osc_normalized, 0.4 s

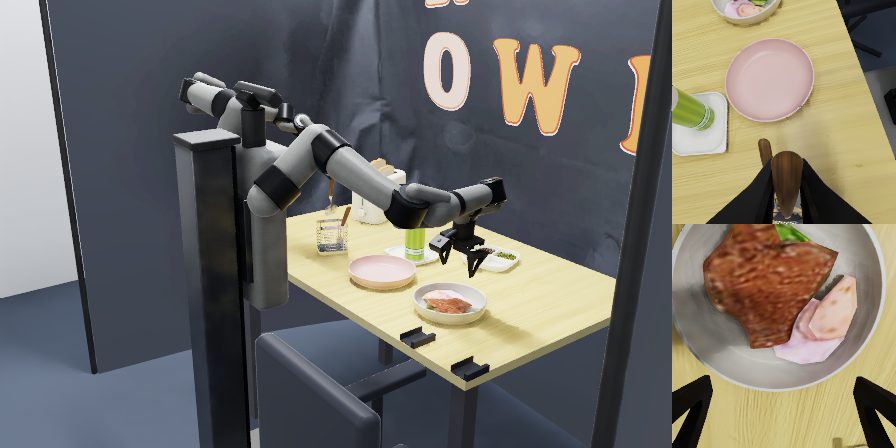R 470 -279 121, -1 8 -100, -11 99 8, 89. L 391 190 274, -1 -68 -73, -98 16 -13, 15. Base. Camera -733 -1448 843, 54 77 -34, 82 -57 0

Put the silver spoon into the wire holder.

[0.000, 0.000, 0.000, 0.000, 0.000, 0.000, -0.97, 0.020, 0.059, -0.311, 0.003, 0.014, 0.012, 1.00, 0.000, 0.000, 0.000]
